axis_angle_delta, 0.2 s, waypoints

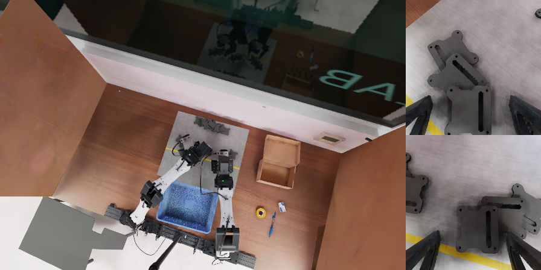R 470 -102 143, 57 16 -81, 32 -95 3, 71. L 488 104 141, 44 41 -80, 69 -72 1, 80. Camera 228 -86 1475, 25 10 -96, 31 -95 -1

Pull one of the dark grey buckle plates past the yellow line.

right position: -0.1 -0.2 -0.6; rotation: -0.71 0.69 -0.17 1.5; gripper: 6.6
left position: -0.3 -0.2 -0.3; rotation: -0.14 0.92 -0.36 1.8; gripper: 7.7
